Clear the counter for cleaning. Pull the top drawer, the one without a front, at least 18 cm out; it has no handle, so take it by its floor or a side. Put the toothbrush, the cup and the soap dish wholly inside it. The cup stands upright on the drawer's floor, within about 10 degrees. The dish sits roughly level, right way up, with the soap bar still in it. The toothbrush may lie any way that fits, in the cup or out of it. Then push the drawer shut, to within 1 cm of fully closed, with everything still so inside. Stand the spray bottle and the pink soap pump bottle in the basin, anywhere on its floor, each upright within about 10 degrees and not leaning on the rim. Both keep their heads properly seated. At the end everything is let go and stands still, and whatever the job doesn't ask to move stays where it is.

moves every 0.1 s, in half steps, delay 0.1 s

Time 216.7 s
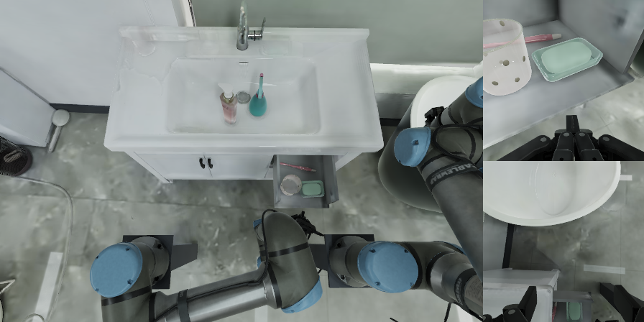C573 R644684321529596501505500400088 L577813283533562571590500457000

hold
L497504499
L497504499
L497504499
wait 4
L500502511
L501504523
L501504534
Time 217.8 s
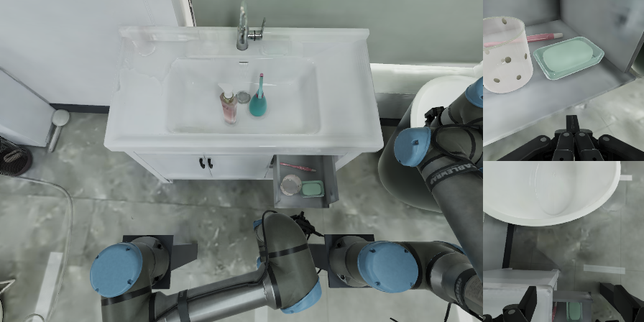C573 R644684321529596501505500400088 L576814284533562572591501458000

L501502534
L501502534
L500500532
L499500535
L498500533
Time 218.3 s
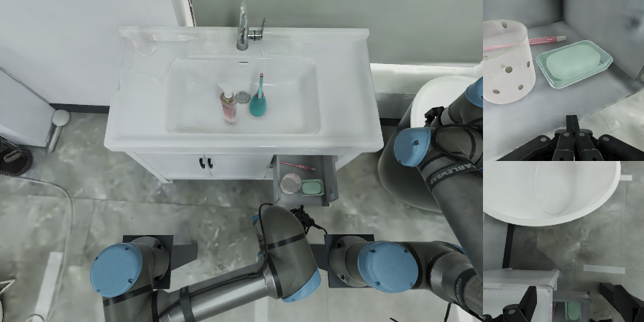C573 R644684321529596501505500400088 L576814291533562571591500458000

L499500535
L501500534
L499500535
L499500535
L498500533
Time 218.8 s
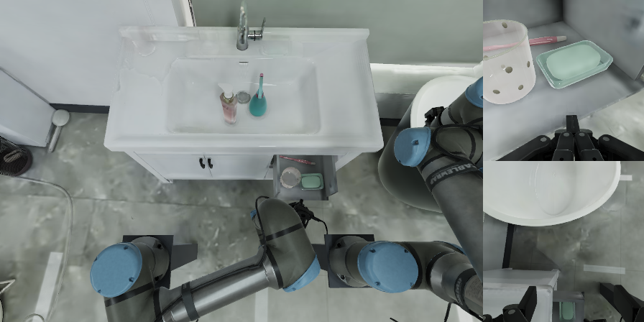C573 R644684321529596501505500400088 L576814299533562571591500458000

L501500534
L501500534
L499500535
L499498535
L499498535
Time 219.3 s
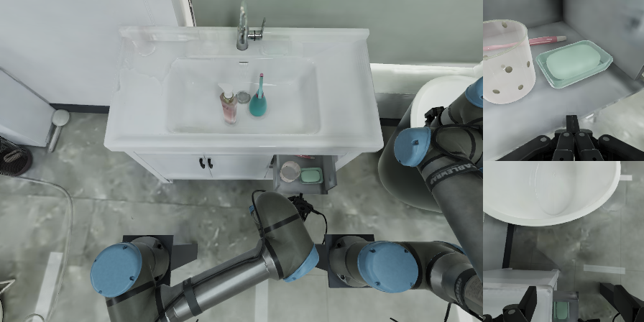C573 R644684321529596501505500400088 L576814306533562571591500458000

L501498534
L501500534
L498500533
L499500535
L499500535
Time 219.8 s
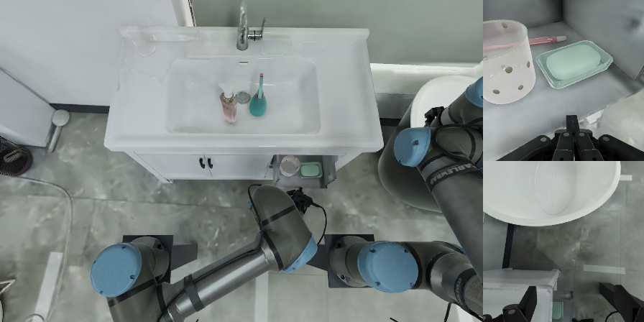C573 R644684321529596501505500400088 L576814313533562571591500458000

L501500534
L498500533
L498500533
L499500535
L499500535
